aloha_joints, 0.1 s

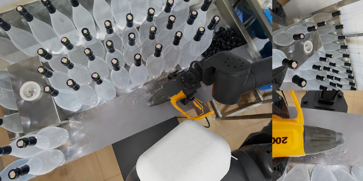R joints 94 -116 -100 -153 -37 79 55, 278 -166 72, -2 17 -98, 99 12 0, 87. L joints 45 55 99 -117 24 65 -94, 272 554 325, 72 -39 -58, -48 -88 0, 92. Camera 201 48 845, 18 -7 -98, -35 -93 0
[0.779, 0.962, 1.733, -2.038, 0.424, 1.141, -1.634, 1.00, 1.642, -2.027, -1.753, -2.669, -0.644, 1.385, 0.955, 0.94]

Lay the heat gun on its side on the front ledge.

[0.779, 0.962, 1.733, -2.038, 0.424, 1.141, -1.634, 1.00, 1.619, -2.106, -1.757, -2.632, -0.800, 1.433, 0.817, 0.50]
